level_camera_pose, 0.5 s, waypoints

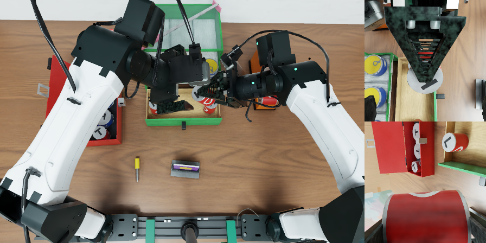R 77 549 258, -83 56 7, 56 82 9, 54. L 26 491 247, 64 76 9, 1 11 -99, 94. Camera 785, 2 95 32, 100 -3 0
R519637314417556507556582509054 L506623312564576509501511401094

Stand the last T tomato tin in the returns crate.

R518636313415553505553584511012 L506623312565576509501511401094
